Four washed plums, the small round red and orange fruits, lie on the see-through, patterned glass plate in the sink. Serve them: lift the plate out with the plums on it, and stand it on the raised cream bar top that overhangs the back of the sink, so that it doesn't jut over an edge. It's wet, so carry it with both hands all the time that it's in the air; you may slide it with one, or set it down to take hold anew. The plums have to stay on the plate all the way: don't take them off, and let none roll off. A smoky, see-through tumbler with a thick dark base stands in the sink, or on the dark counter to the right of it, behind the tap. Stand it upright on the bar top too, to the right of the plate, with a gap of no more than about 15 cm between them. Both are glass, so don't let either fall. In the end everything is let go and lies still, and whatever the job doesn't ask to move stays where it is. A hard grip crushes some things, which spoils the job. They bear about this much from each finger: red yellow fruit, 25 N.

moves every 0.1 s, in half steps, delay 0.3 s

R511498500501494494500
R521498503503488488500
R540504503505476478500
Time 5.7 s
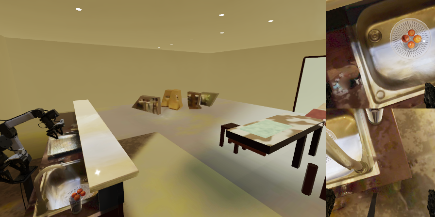C514 R312636429547587511525499403094 L279637561547588508520498402094

R556510503510468469500
R574526496512458459500
R588534494515448452500
R599542490517442444500
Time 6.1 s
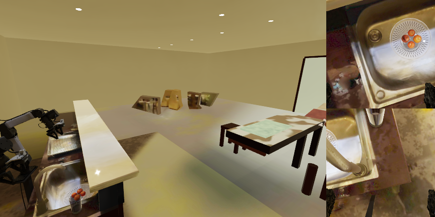C514 R315639428549586514529499404094 L279637561547588508520498402094

R607544491518440440500
R608556503520442441500
R605562515521446444500
R595560538526454448500
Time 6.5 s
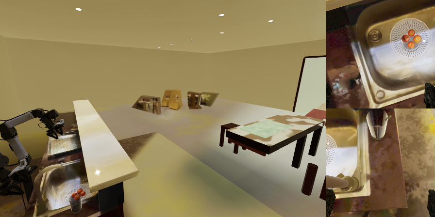C514 R325650424556577529545500411094 L279637561547588508520498402094

R588552553530462452500
R581550559531466457500
R576552561532468459500
R565552560529470465500
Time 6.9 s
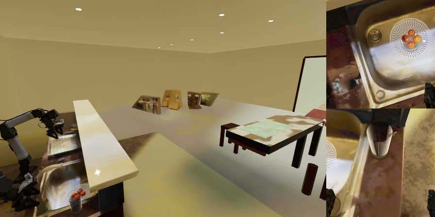C514 R338667424561563549562501422094 L279637561547588508520498402094

R555550553529472469500
R545532542523476473500
R536522532519480478500
R519508522513486486500
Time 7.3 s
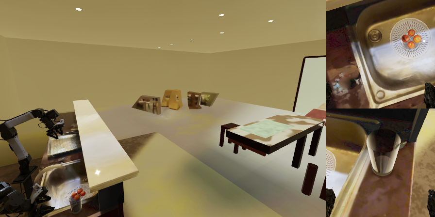C514 R348681431561549563571501430094 L279637561547588508520498402094

R507502514508490493500
R499496513506492496500
R496498514507492499500
R496498514507492499500
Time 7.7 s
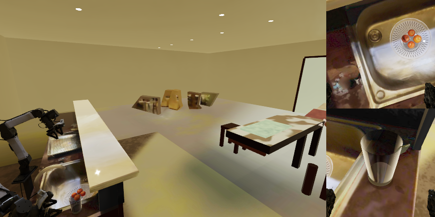C514 R353687433561541568575499434094 L279637561547588508520498402094

R496498514507492499500
R496498514507492499500
R496498514507492499500
R497498512507494499500
R498500510504496500500
R499500506
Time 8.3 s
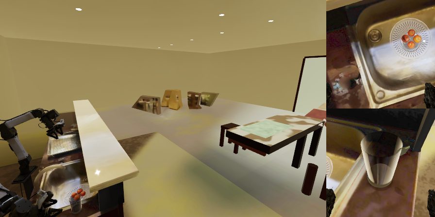C514 R354687434560540569576499435094 L279637561547588508520498402094

hold
hold
hold
hold
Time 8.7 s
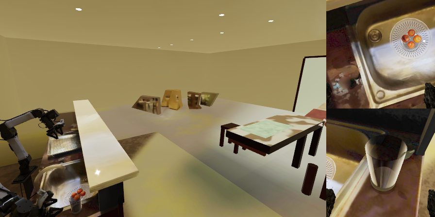C514 R353687435559538572577500437094 L279637561547588508520498402094

hold
R510502502498502499500
R524502506499504497500
R539512515497506497500
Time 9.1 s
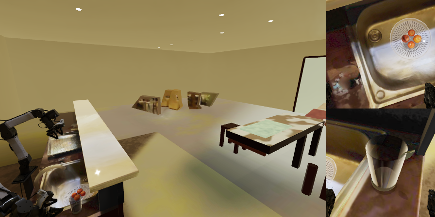C514 R353687435559537572577500437094 L279637561547588508520498402094

R555516520496508494500
R569520527496510494500
R580518532494512493500
R580510536495510491495
